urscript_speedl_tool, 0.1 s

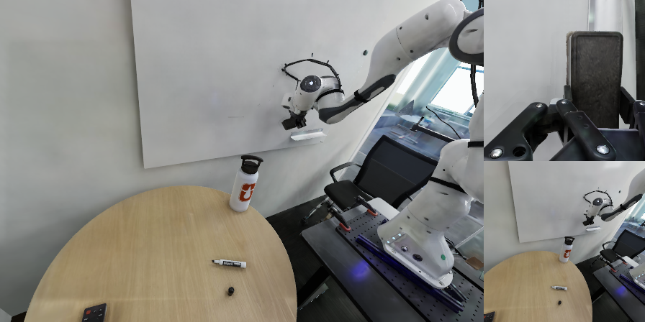R 358 326 978, 24 67 70, 51 53 -68, 48. Camera 671, 12 54 83, 98 -21 0

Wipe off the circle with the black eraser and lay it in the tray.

speedl(in_tool([0.254, 0.026, 0.150, -0.20, -0.45, 0.04]), a=5)
rq_move(231)
